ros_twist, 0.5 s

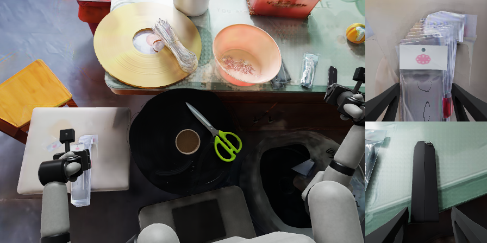R 424 -555 16, 65 -40 -64, -51 -86 1, 50. L 401 406 -155, 37 -1 -93, -5 -100 0, 60. Camera 150 173 719, 34 -18 -92, -22 -97 11

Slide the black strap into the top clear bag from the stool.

right_twist: {linear: {x: 0.000, y: -0.002, z: 0.002}, angular: {x: -0.01, y: 0.00, z: 0.01}}
right_gripper: {position: 0.016}
left_twist: {linear: {x: 0.002, y: 0.002, z: 0.002}, angular: {x: 0.00, y: -0.01, z: 0.00}}
left_gripper: {position: 0.030}
